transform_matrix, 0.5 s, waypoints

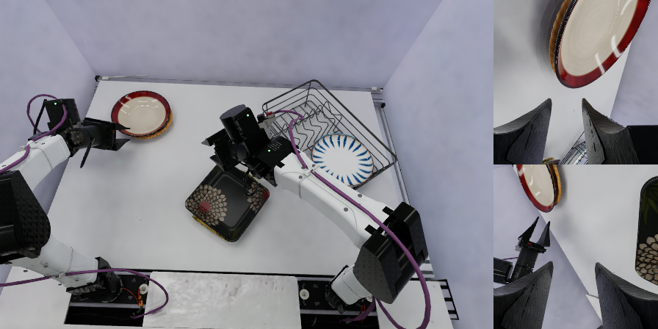R 335 45 199, 57 47 -67, -52 -42 -74, 44. L 440 343 95, 66 -11 -74, 73 -12 67, 33. Camera -22 -45 789, 47 -1 -88, 3 -100 2
right matrix: 0.631 -0.523 0.573 0.335 -0.776 -0.425 0.466 0.045 0.000 -0.739 -0.673 0.199; gripper: 0.044
left matrix: 0.160 0.735 0.659 0.440 0.987 -0.120 -0.105 0.343 0.001 0.668 -0.745 0.095; gripper: 0.033

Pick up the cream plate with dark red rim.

right matrix: 0.634 -0.520 0.572 0.335 -0.773 -0.429 0.468 0.046 0.002 -0.739 -0.674 0.198
left matrix: 0.157 0.731 0.664 0.472 0.988 -0.116 -0.106 0.346 0.000 0.672 -0.740 0.042; gripper: 0.032
